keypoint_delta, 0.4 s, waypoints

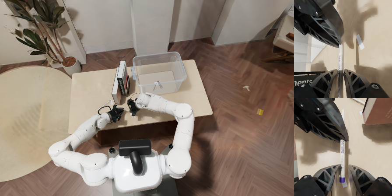R -142 1294 585, -50 86 9, 18 0 98, 18. L -204 1297 590, 56 57 60, -10 76 -64, 9. Camera 1360, 0 88 47, 100 0 0

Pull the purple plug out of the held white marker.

R517499496503502494505502503 L500500500501493506499507494
